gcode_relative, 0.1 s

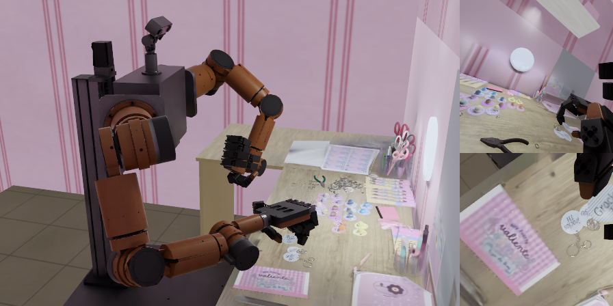R 552 -240 51, 6 13 -99, -99 -13 -7, 39, tips -94 -74 149, -104 -124 148, -70 -130 147, -37 -90 44, -19 -109 35. L 413 -44 210, 83 -55 -9, -15 -37 92, 25, tips -97 80 143, -87 103 146, -63 118 141, -37 91 42, -18 109 34. Base. Camera 581 -1640 856, -15 93 -34, 99 16 0

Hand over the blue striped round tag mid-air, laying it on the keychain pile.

T1 G91 G1 X0.4 Y-2.9 Z-2.7 A-0.4 B0.4 C0.0 S37.5
T2 G91 G1 X0.0 Y0.0 Z0.0 A0.0 B0.0 C0.0 S24.2
